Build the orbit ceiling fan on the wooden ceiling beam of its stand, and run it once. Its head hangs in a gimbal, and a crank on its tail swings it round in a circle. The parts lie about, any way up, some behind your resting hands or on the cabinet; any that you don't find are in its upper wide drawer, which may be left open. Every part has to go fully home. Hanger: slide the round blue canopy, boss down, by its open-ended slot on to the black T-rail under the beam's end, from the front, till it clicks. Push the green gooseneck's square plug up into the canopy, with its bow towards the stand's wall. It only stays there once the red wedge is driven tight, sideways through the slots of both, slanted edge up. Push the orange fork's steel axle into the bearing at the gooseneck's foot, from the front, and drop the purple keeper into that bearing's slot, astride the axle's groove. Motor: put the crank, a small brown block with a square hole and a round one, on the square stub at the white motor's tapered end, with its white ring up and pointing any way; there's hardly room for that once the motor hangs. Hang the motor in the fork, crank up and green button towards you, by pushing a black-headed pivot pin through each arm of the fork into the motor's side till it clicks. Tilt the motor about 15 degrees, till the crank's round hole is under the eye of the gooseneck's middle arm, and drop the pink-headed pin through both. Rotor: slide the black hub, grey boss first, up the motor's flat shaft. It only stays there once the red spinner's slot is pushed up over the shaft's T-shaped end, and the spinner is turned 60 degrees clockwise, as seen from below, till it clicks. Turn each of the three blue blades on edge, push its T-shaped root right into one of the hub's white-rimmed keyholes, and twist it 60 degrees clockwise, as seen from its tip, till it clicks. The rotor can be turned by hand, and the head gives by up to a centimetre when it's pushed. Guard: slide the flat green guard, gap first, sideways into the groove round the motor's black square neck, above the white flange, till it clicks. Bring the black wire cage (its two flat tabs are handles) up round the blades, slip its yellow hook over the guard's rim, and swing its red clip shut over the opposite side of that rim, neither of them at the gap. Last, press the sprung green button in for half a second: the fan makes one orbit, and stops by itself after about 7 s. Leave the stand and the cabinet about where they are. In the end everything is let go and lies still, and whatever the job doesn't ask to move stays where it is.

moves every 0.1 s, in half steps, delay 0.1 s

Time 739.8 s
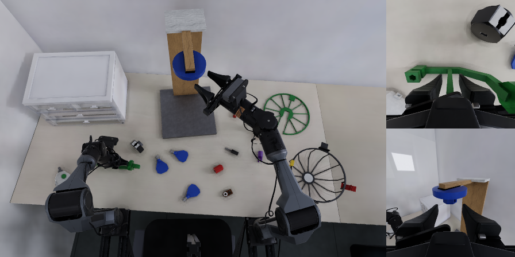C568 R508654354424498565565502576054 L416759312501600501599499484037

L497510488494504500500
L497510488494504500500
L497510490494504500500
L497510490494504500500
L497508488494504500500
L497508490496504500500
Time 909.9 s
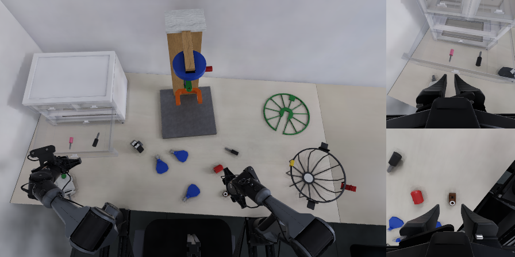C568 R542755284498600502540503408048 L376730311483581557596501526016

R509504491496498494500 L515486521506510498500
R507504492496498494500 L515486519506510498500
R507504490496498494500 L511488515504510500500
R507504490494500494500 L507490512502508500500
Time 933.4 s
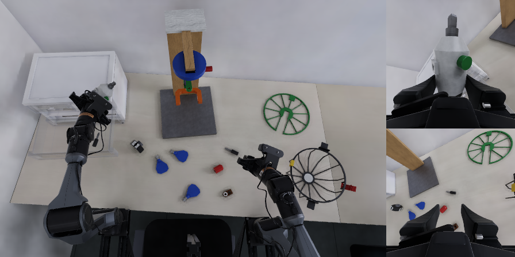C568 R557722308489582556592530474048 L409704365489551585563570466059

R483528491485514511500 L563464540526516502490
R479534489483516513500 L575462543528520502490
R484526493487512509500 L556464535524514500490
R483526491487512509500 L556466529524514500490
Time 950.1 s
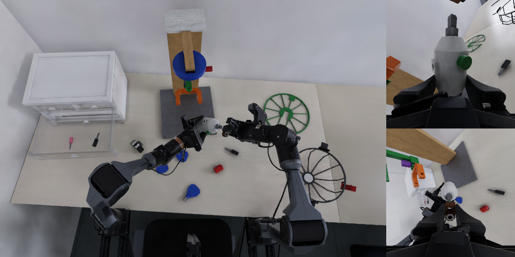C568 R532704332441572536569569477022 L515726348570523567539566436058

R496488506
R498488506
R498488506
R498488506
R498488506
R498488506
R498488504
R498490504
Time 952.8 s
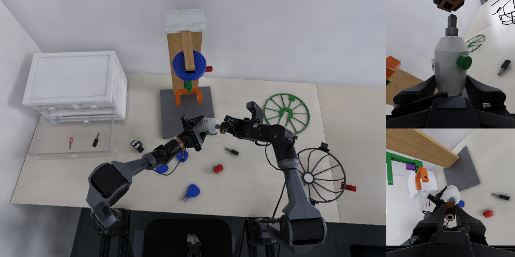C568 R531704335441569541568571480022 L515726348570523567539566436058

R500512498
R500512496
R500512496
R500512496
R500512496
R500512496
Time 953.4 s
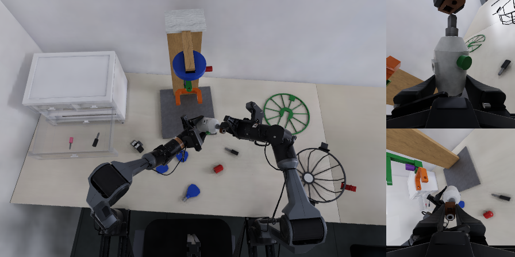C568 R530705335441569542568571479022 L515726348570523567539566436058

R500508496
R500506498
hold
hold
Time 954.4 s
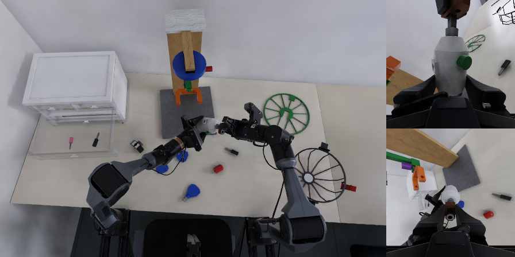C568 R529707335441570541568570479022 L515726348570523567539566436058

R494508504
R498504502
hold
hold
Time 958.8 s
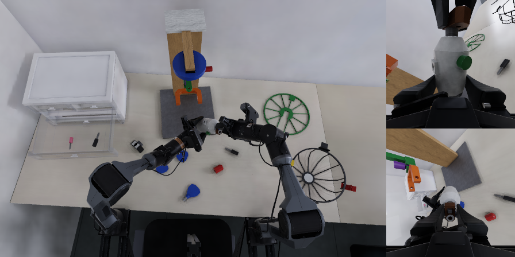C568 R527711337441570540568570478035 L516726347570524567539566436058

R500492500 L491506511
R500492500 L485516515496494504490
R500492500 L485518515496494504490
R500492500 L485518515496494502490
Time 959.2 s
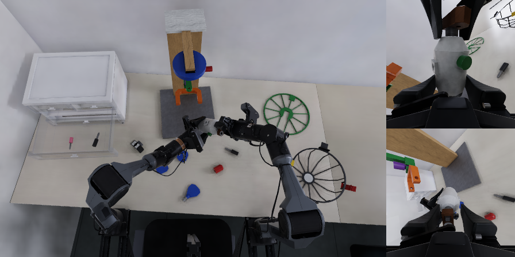C568 R528711337441570540568570478046 L517724346572521566538568437058

R500492500 L485518517494494502490
R500492500 L483518517494494502490
R506486496 L483518517494494502490
R513478489 L483518517494494502490
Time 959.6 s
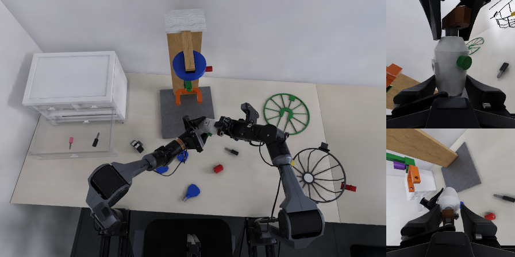C568 R528711337441570540568570478046 L517724346572521566538568437058

R525466482 L483518517494494502490
R531456476 L483518517494494502490
R535464476502496494500 L483518517494494502490
R537478476503492490500 L487518513494494502490
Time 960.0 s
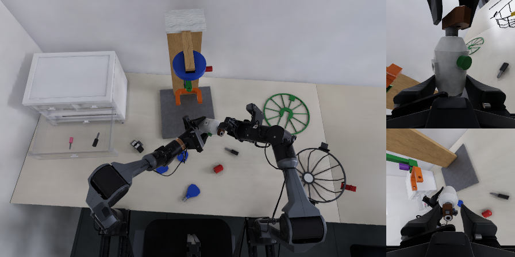C568 R533706334441570540568570478046 L517724347572521566538568437058

R537512476507484480500 L485504511487488489490
R535538478508478471500 L486492505483484477490
R535562476508472465500 L482482503480480467490
R536574474506468464500 L480474499482478463490
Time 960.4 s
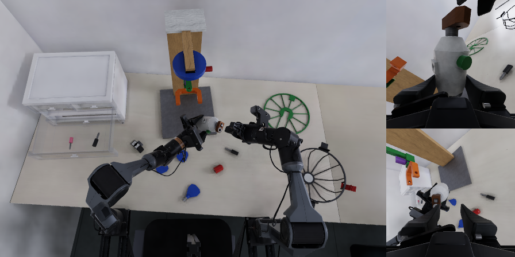C568 R539711330446576537578561488046 L515723348568519570549560436058

R536576474506466464500 L478472495482478461490
R537574476506464464500 L474472496482478461490
R539572476506464466500 L470476496482478461490
R538570474506464466500 L468480496482478463490
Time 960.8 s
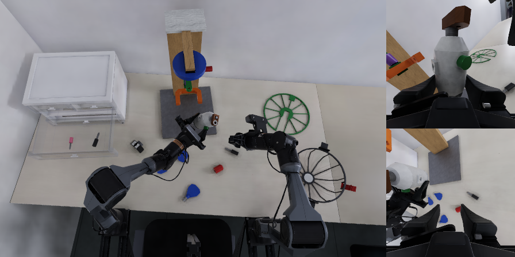C568 R544722325455585529589544508046 L512717348562511577568541439058

R537568476504462468500 L466482496484478463490
R535564478502460470500 L464484496484478463490
R529560482502458472500 L462488494484478465490
R525560486502458474500 L460490495486478467490
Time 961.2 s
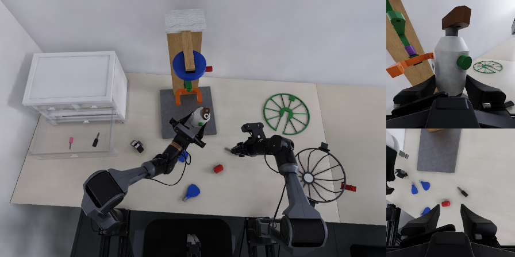C568 R549731320463590522591531527046 L507713348554505584581522446058

R522558495502458474500 L460494501486480471490
R518556501502456474500 L464498502488484475490
R512552507502454476500 L471500512491488483490
R509550511502454476500 L475504518493490488490
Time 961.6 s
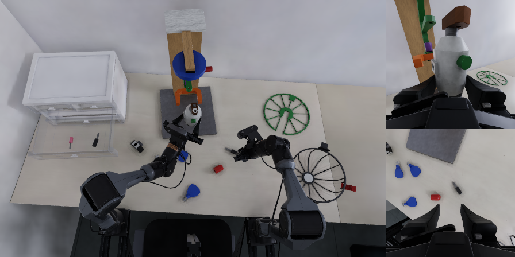C568 R554740319473595514584517551046 L501710349544502590590501456058

R505548520503454478500 L482508525496494496490
R502544528503454478500 L486506533
R500536534505456480500 L494506524
R498530532505462484500 L503514512
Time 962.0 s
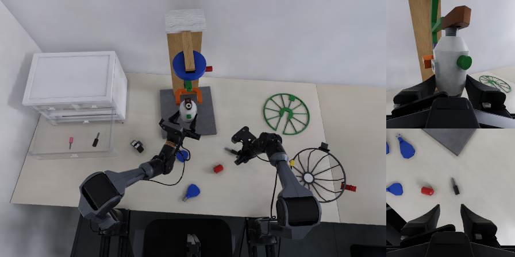C568 R555748321481598507570508571046 L497707354540500592592496460058

R496526528505468488500 L508520503496504506490
R495516520503478492500 L510522499497504508490
R495514518504482494500 L510522499497504508490
R495512518504484494500 L510522499497504508490
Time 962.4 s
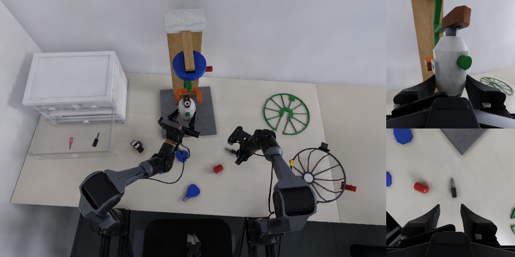C568 R555751323485599506560505580046 L497707354540499592592496460058

R495514520504482494500 L508522500497504508490
R493516520504482494500 L508522500497504508490
R493516520504480494500 L508522500497504508490
R493512518504484494500 L510522499497504508490
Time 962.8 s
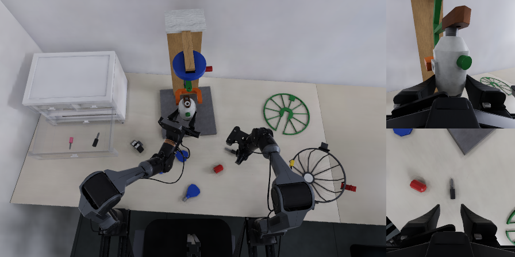C568 R555754325487599504552503585046 L497707354540499592591496460058

R495508514504490496500 L510522499497504508490
R495504512504494498500 L508522500497504508490
R495502510 L508522500497504508490
R495502508 L508522500497502508490
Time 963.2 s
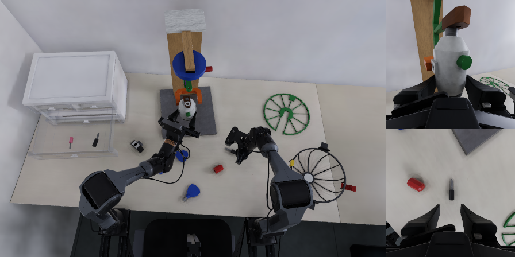C568 R555755326488599505549502587046 L498707354540499591591496460058

R495502508 L508522500497502508490
R495500508 L508520500497502508490
R495502508 L506520502497502508490
R495502508 L506520502497502508490
R495502508 L506520502497502508490
R495502508 L506520502497502508490
R495502508 L506522502497502508490
R494500506 L506518500496502506490
R496498504 L504512500
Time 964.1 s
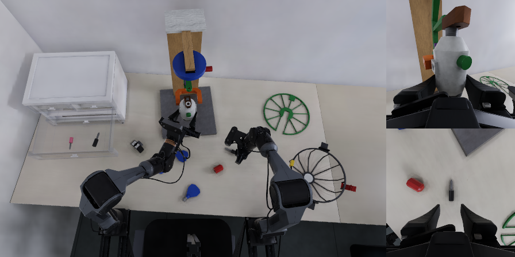C568 R554755326489599505548501588046 L498709354541501591591496459058

L502508500
L502506500
L502506498
L502506498
L502506500
L502506500
L502506500
L502506498
L502506498
L502504498
L502504500
L502504504502502504490
L505504510
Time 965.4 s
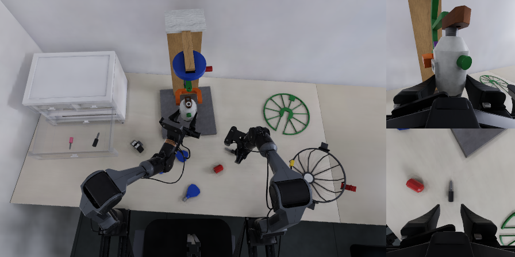C568 R554755327489599505547501588046 L498710354541502591591497459058

L505502516504504504490
L503498518504504502490
L503498514
L502500508
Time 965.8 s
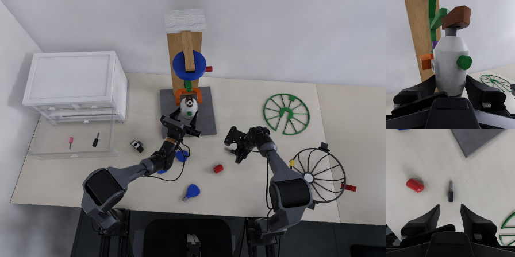C568 R554755327489599505547501588046 L499710356542501591591499458058

hold
hold
hold
hold
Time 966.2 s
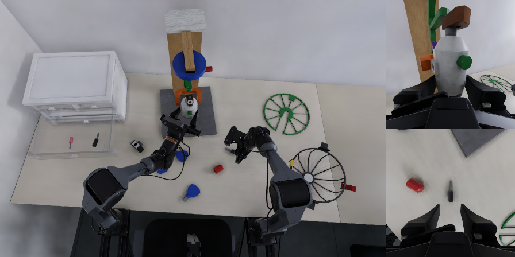C568 R554755327489599506547501588046 L499710357543500590590499457058

L502502500
L504502498
L504500498
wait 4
L498500504
L497500508
L497500510
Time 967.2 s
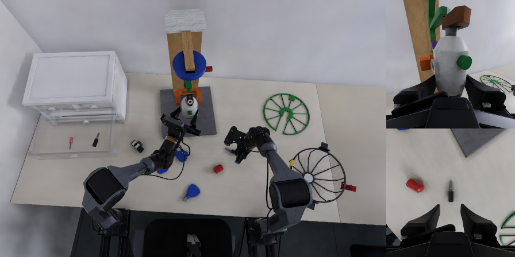C568 R554755327489599506547501588046 L499710357543500590590499457058

L497500512
L497500514
L497500514500498500490
L499500510
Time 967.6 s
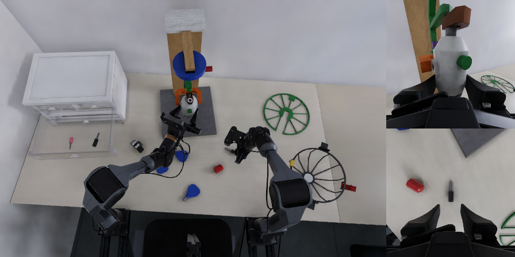C568 R554755327489599506547501588046 L499710359543501590590499457058

L498500506
L498500502
L496500502
L496500502
L496500502
L496500502
L496500502
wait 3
L498500506
L499498512500498498490
L499498512
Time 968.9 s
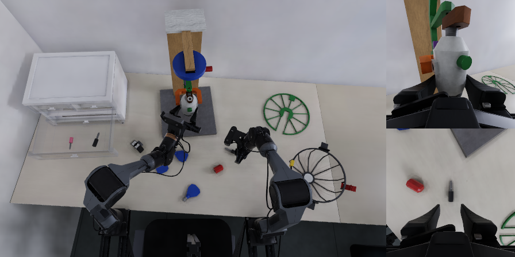C568 R554755327489599506547501588046 L499710360542501591591499458058

L499500512
L499500514
L499500512
L500500508
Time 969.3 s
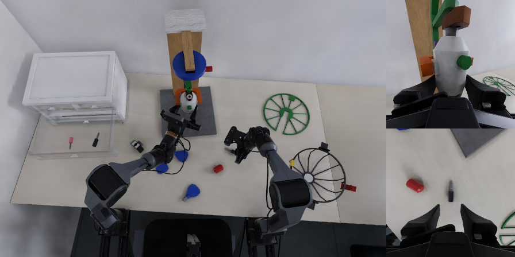C568 R554755327489599506547500588046 L498710363541501591591499459058

hold
hold
hold
hold
L500500498
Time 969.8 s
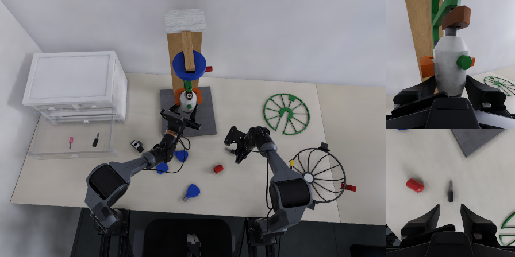C568 R554755327489599506547500588046 L498710363541501591591499459058

L498500496
hold
hold
hold
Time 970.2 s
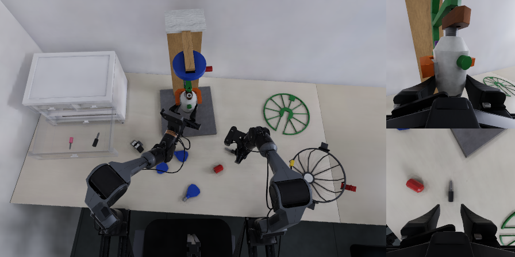C568 R554755327489599506547500588046 L498710363541500591591498459058

hold
hold
hold
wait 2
L498496500
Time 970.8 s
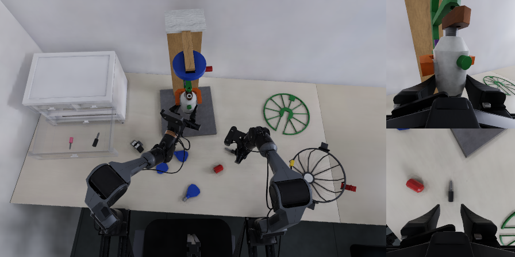C568 R554755327489599506547500588046 L498711363542501591591498458058

L498496500
L498496500
L498496500
L498496500
L498498500
L498500500
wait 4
R498520502
R496540504
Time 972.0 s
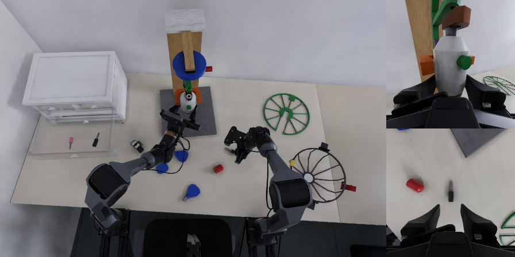C568 R554755327489599506547500588046 L498710363542501591591498458058

R496554502
R496556496
R498542492
R496534492
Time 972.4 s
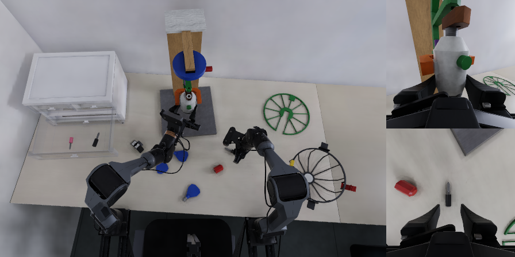C568 R554762329490599507548499588046 L498710363542501591591498458058

R496532492
R495532490
R495526488
R495524488
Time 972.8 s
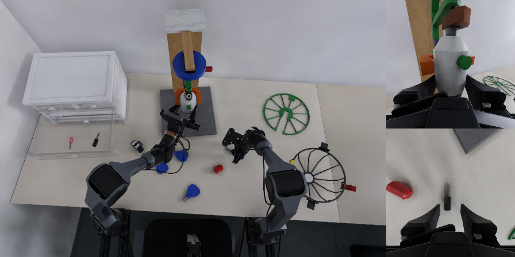C568 R553766329490599507548498588046 L498710363542501591591498458058

R495524490
R495526490
R495526488
R497520486
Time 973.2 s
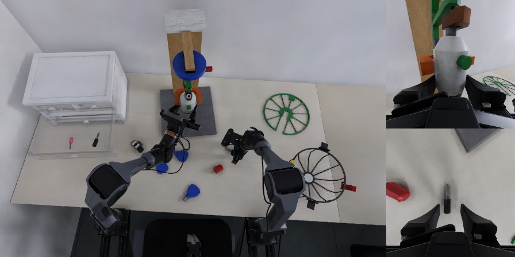C568 R553768330489599508548498588046 L498710363542500591591498458058

R497514486
R499512488
R499510488
R499510488
R499508488
R497508488
R497510488
R499510488
R499508488
R499508488
R499508488
R499508488
R497510484
R497508480
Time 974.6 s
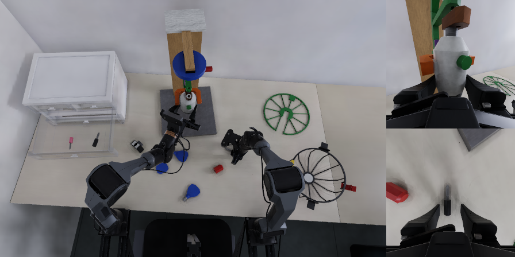C568 R553769329489599507548499588046 L498710363542500591591498458058

R499506486
R500502492
hold
hold
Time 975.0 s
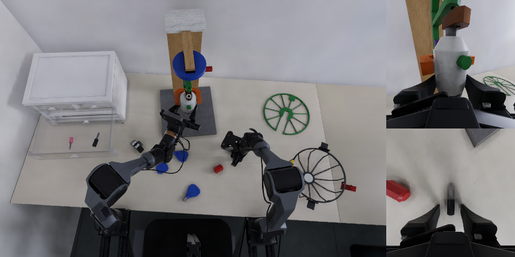C568 R553770327489599505548500588046 L498710363542500591591498458058

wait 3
R500498502
R502496506
R502496506
R500496504
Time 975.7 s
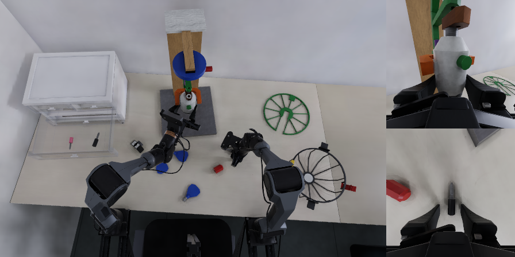C568 R553770327489599505547501588046 L498710363542500591591498458058

R500496504
R500496504
R500496504
R500496504
R500496504
R500496504
R500498504
R500498504
R500498504
R500498504
R500498504
R500498504500502500460
R500498502500502500460
R500500502500502500470
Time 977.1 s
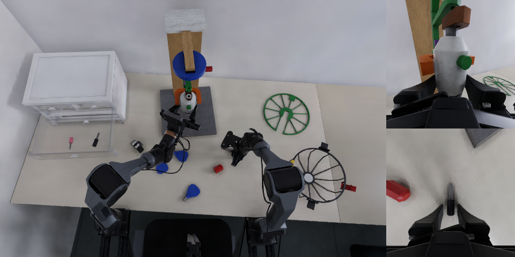C568 R553770328489599506547500588015 L498710363542500591591498458058

R500500500500502500486
R500500500500500500486
R500500500500500500486
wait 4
R500476500
R500450502
R493432514506496502490
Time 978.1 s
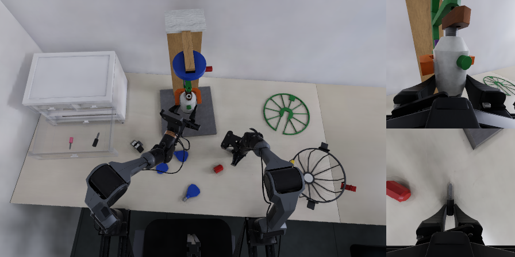C568 R552767328488599506547500588015 L498710363542500591591498458058

R490426525510490501490
R485428541518482501490
R477428554526476502490
R474426564532472502490
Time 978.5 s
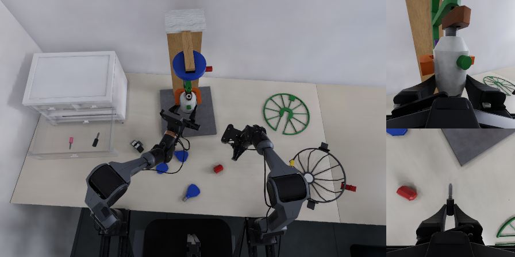C568 R550755335486598515542492591015 L498710363542500591591498458058

R470422570536470502490
R466416568536468502490
R464410568538470502490
R464404566540470501490
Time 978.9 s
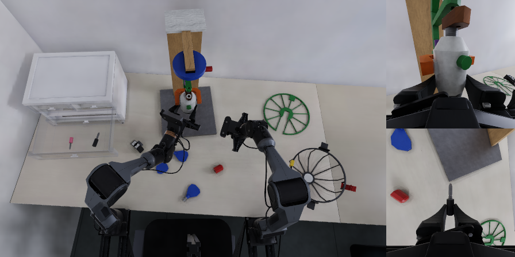C568 R546744344482594528528478593015 L498710363542500591591498458058

R464400564542470501490
R466396560544472499490
R466392558544472497490
R465388552544474497490
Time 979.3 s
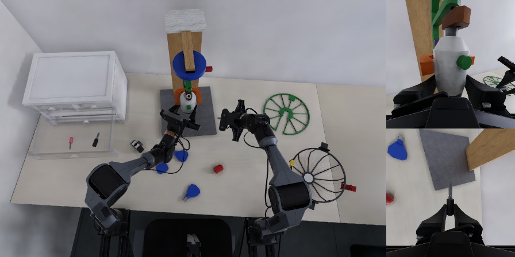C568 R541729354475586544513458590015 L498710363542500591591498458058

R467386546544474497490
R466394536540478498490
R466402530538480496490
R463422522530486496490
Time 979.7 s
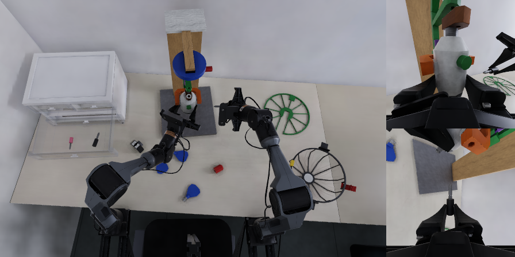C568 R535711362469574559498437578015 L498710363542500591591498458058

R463438516524490499490
R469460512516494499490
R476476507510498499490
R480484505508500500490
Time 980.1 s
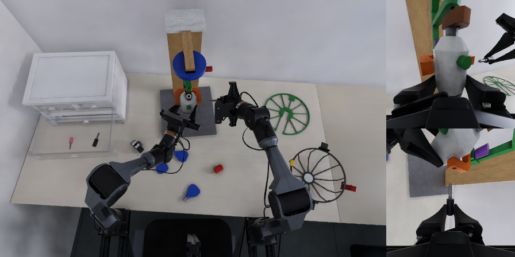C568 R530704363466569563493431572015 L498710363542500591591498458058

R482488505506502502490
R484488507
R490490507
R495490508
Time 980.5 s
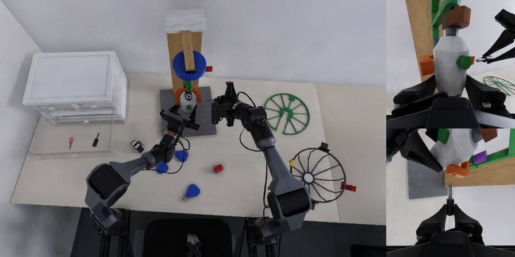C568 R527704363466569564494430572015 L498710363542500591591498458058

R499492508
R499492508
R499492508
R499492508
R499492508
R499494508
R499494508
R498496506
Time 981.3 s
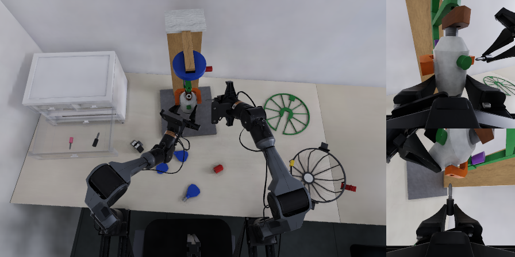C568 R527703363466568565494430571015 L498710363542500591591498458058

R498496506
R498498504
R498498504
R498498504
R498498504
R498498504
R498498504
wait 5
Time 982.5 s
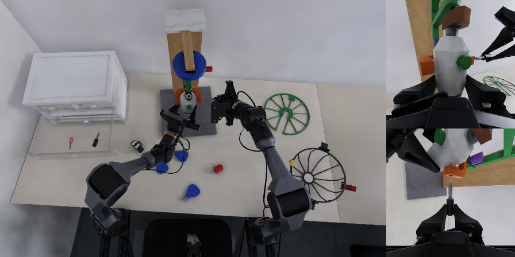C568 R527702364466568565494429570015 L498710363542500591591498458058

hold
hold
hold
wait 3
R494500498500500500507 L500498500500500500507
